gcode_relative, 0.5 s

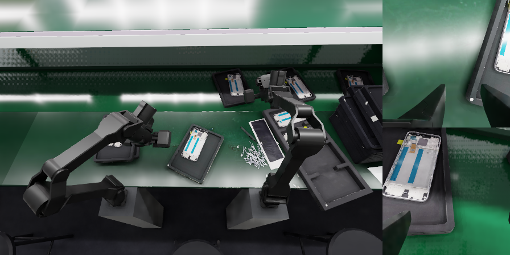R 492 -324 87, 74 6 -67, 17 -98 10, 86. L 188 152 133, 22 -23 -95, -13 -97 21, 31. Camera -154 -19 838, 51 3 -86, 1 -100 -3

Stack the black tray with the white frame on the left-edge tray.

T1 G91 G1 X5.9 Y-4.5 Z-36.8 A-0.8 B0.4 C1.3 S86.0
T2 G91 G1 X0.0 Y0.0 Z0.0 A0.0 B0.0 C0.0 S32.0
